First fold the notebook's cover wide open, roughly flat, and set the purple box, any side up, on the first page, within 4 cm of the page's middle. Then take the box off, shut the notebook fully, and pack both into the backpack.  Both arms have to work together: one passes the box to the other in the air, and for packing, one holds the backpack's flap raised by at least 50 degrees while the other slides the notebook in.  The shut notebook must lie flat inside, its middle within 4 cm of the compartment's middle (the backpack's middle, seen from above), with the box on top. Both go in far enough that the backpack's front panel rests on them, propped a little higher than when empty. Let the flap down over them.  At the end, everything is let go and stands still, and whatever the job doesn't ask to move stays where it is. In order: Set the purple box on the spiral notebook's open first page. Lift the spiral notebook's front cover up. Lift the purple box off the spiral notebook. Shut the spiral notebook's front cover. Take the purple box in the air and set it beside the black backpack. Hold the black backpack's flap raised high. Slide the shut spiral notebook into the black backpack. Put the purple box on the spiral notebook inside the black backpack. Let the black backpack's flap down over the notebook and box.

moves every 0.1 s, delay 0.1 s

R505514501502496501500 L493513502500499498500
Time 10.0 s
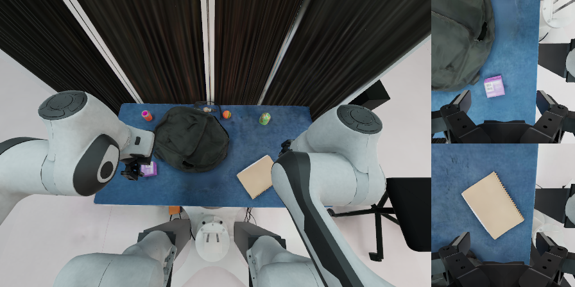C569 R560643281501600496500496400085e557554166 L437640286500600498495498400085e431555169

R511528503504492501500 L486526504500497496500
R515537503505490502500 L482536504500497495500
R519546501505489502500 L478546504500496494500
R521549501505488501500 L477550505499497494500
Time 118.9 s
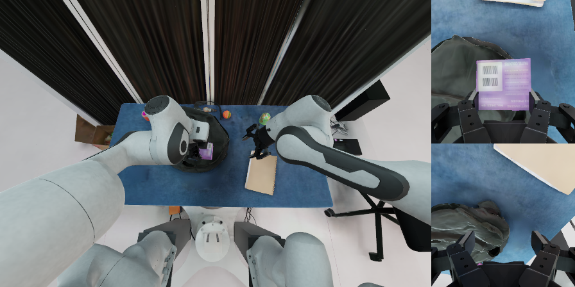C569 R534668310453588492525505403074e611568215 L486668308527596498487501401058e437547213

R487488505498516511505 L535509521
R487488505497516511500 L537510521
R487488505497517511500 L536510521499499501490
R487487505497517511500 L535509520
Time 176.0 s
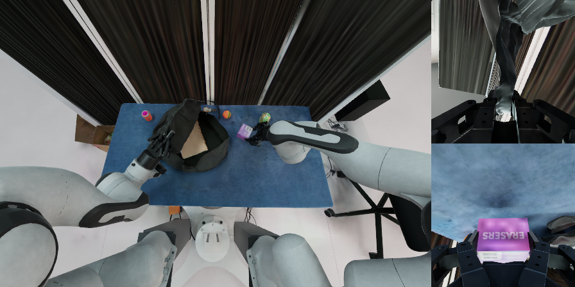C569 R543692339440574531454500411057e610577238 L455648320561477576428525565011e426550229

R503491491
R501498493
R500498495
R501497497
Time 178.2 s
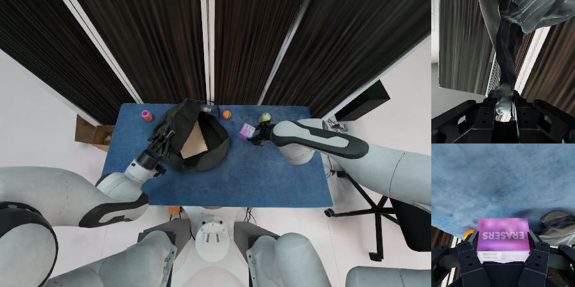C569 R545688336441575530455500411057e609572233 L455648320561477576428525565011e426550229

R498500502
R499500502
R485493504501495501490
R472486506501489501490
R464481508501485501490
R458481512501484501490
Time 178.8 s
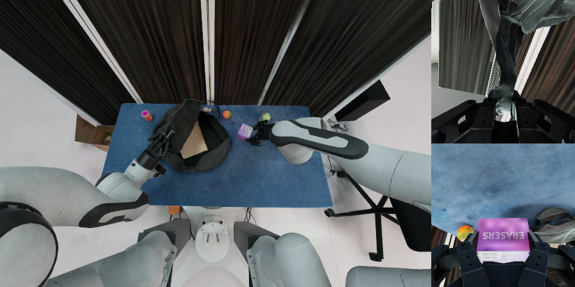C569 R540686336439574526460500408057e608572234 L455648320561477576428526565011e426550229

R456485514501483500490
R455489515500483499490
R453495515500484499490
R453500515500484499490e486514534
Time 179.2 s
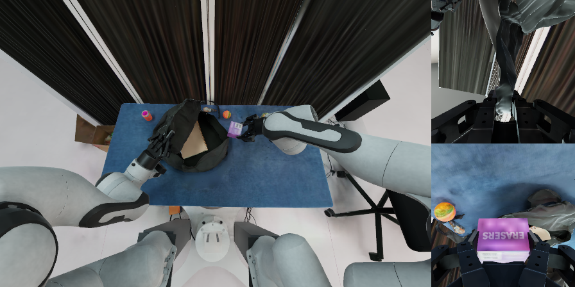C569 R525681337434574514479500402057e604573239 L455648320561477576428526565011e426550229

R452503515500484500490e487518536
R465504513500489501490
R465507511500491502490
R463511507500491501490
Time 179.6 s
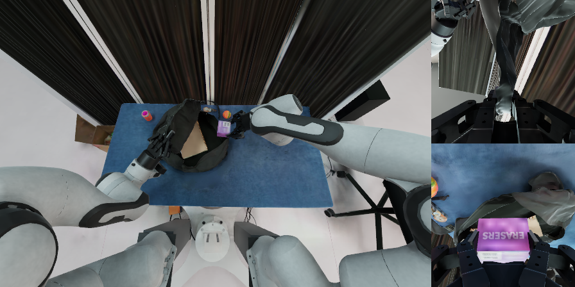C569 R514681339434575506492500400057e601575246 L455648320561477576428526565011e426550229

R461512505500490501490
R456515502500491501490
R454516500500492501490
R460516500500493500490
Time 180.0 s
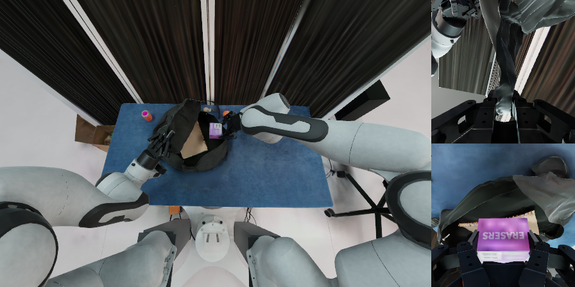C569 R503684337433574499501500400057e598579252 L455648320561477576428526565011e426550229

R460517501501494500490
R458518504501495500490e483521527
R467515507501497500490e486518523
R465515509501497501490
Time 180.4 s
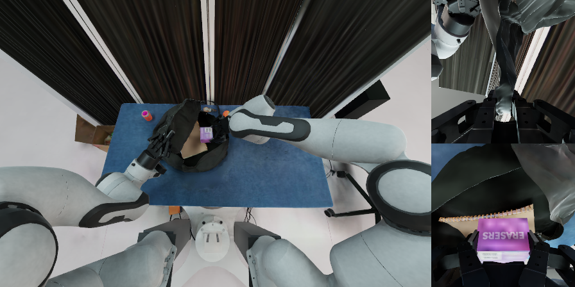C569 R492688334434575494508499400057e593582258 L455648320561477576428526565011e426550229

R463516512501496501490
R460517513501496500490
R456518514501496500490
R459519513501497500490
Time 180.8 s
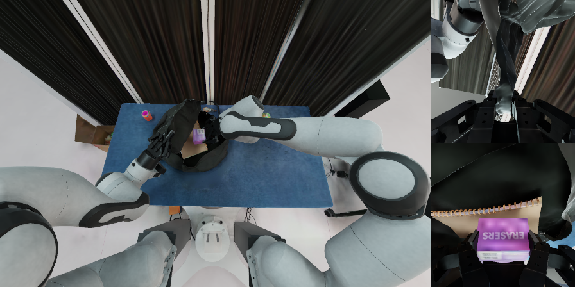C569 R483692334433574491513499401057e589587264 L455648320561477576428526565011e426550229

R464519513502497500490
R475517513e485524518
R483515513e492522514
R489511512
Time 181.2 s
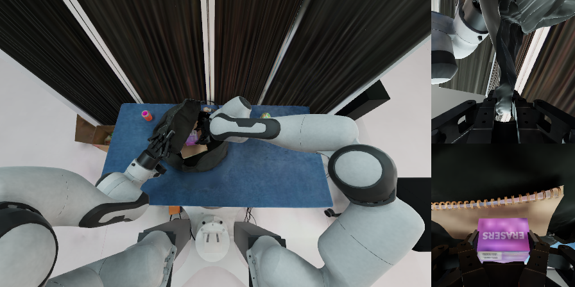C569 R473697335435575488517499401057e584592270 L455648320561477576428526565011e426550229

R492508511
R493504510
R494503509
R494503509
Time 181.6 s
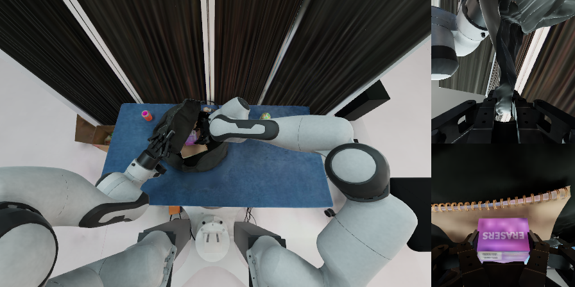C569 R472698336434574488516499401057e584595271 L455648320561477576428526565011e426550229

R494503508
R494503508
R494503508
R494503508
R494503508
R495503507
R496503505501501500523
R498502503500500500523
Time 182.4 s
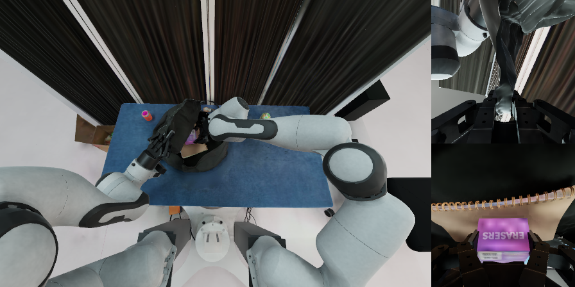C569 R471699337434574489516500401057e583596271 L455648320561477576428526565011e426550229

R499502502500500500523
R500502501500500499516
hold
hold
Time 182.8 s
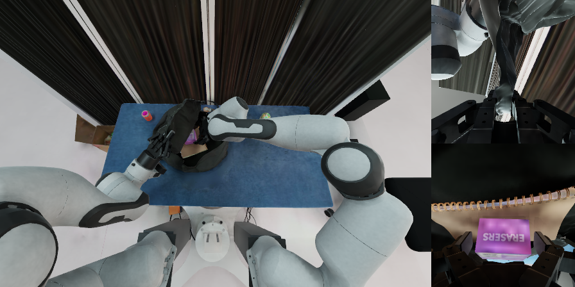C569 R471699338433574489516500401080e583596272 L455647320561477576428526565011e426550229

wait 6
R502498500
R503497500
R507492501e509498496
R512487501e513496493
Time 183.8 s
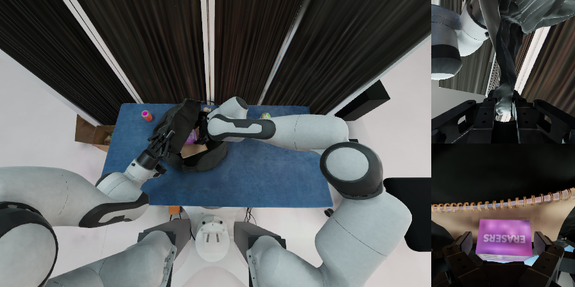C569 R471699338434574490516500401080e583596272 L455647320561477576428526565011e426550229

R520479501
R527471501
R538466502499501501500
R545464503
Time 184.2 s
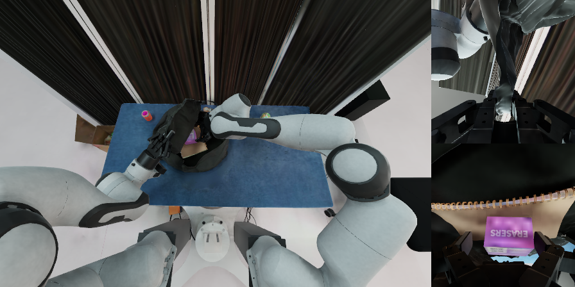C569 R475695341434574491514501401080e586595270 L455647320561477576428526565011e426550229

R548467501499502500500
R548470499499502500500
R541475496499502500500
R539476496499502500500
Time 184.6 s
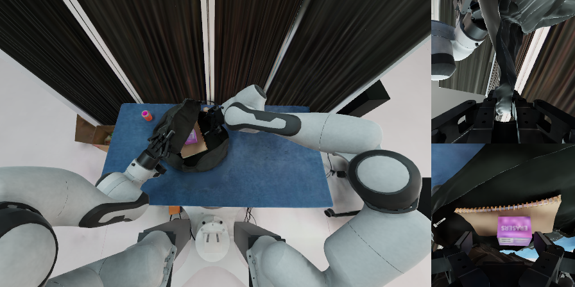C569 R490686346434575494510501400080e594591264 L455647320561477576428526565011e426550229

R538475496499502501500
R536476496e521487477
R538475497499501501500e522488476
R540475498499502501500
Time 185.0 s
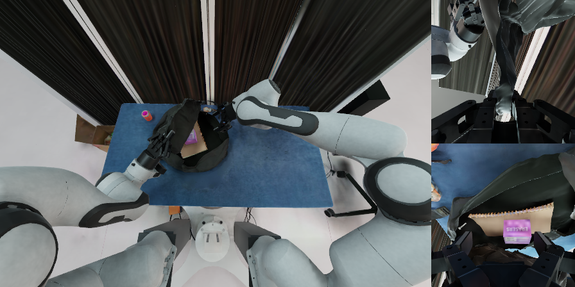C569 R500681349434575496506501400080e599589259 L455647320561477576428526565011e426550229

R541476500
R543476501500501501500
R543476503500501501500
R541476504500501501500
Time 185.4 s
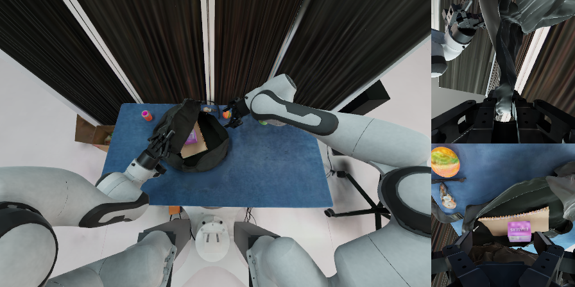C569 R512675352433575499502500400080e604587254 L455647320561477576428526565011e426550229

R531480501
R526481500
R521483499500499501500
R518483498
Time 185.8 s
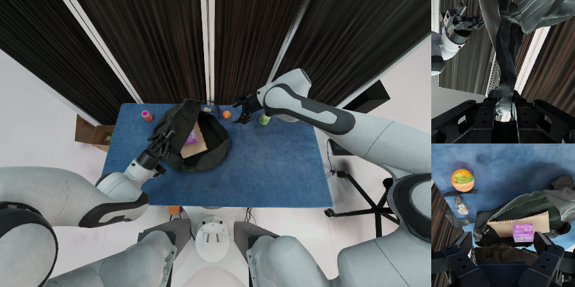C569 R523671355434575501498500400080e607586251 L455647320561477576428526565011e426550229

R516484497e507496489
R514485496e507496489
R512486495500498502500
R511488495
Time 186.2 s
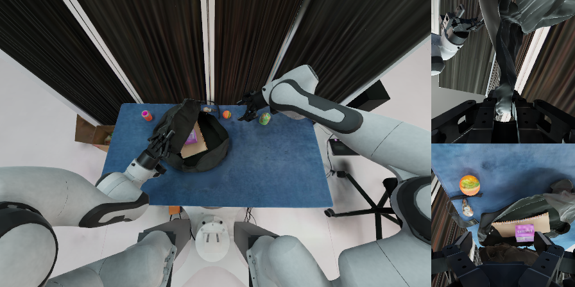C569 R528669357434575501497499400080e608586250 L455647320561477576428526565011e426550229

R510489495
R509489495
R509489495501498502500
R506490494501498502500
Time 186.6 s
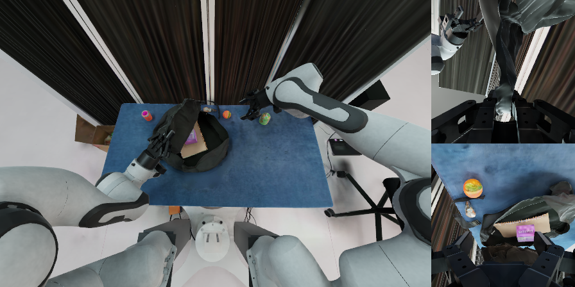C569 R531667358434575502496499400080e609586249 L455647320561477576428526565011e426550229

R504491493501497502500
R502492492501497502500
R500492492501497502500
R500492492501497502500
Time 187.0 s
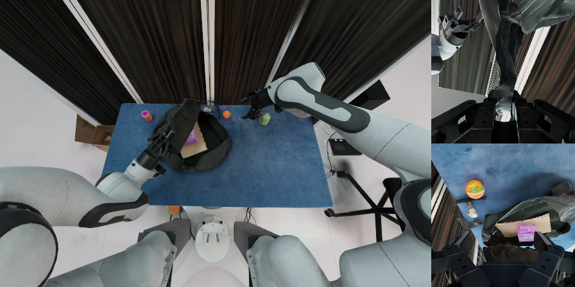C569 R532667358434575503495499400080e609586248 L455647320561477576428526565011e426550229

R500493492501497502500
R501493492501497502500
R501493492501497502500
R501493492501497502500
R501493492501497502500
R501493492501497502500
R500494492500497502500
R499496493
R498498494
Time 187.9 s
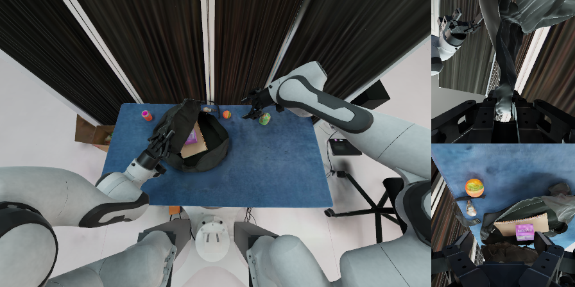C569 R533665357434575502498500400080e610585248 L455647320561477576428526565011e426550229

R497499496
R497499496
R497499496
R497499496
R497499497
R497499497
R497499497
R497499497
R497499497
R497499497
R498499498
R498499498
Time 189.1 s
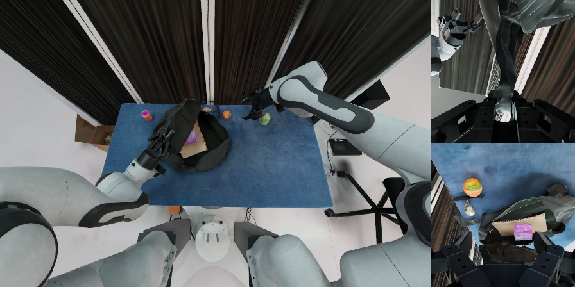C569 R532665356434575501499500400080e610585247 L455647320561477576428525565011e426550229

R499499498
R499499499
R499499499 L504501498503500502490
R498499499 L508502496505499504490
R498499499 L512503494508498506514
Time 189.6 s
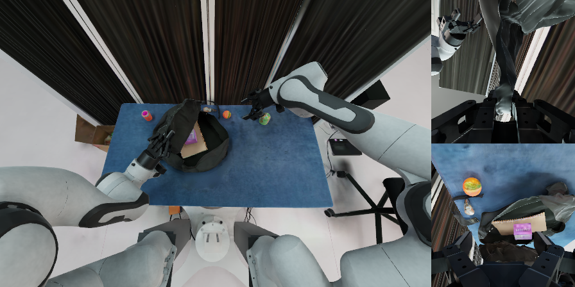C569 R532665356433575501499500400080e610585247 L455647320561477576428525565011e426550229

R499499499 L514504493510497506500
L516505492511497506510
L515508493510496506500
L516513493511495507504
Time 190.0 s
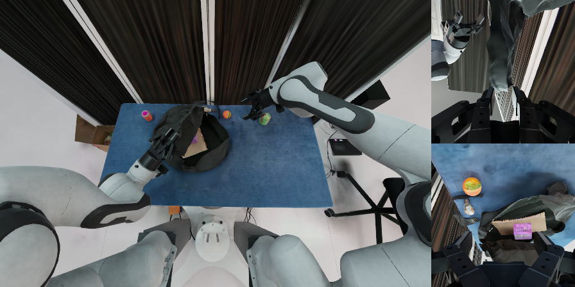C569 R532665356433575501499500400080e610585247 L459646318562474574427514567023e426550230

L517516492512494507506
L520519491515494508507
L522522490516493508500
L524525489518493509500
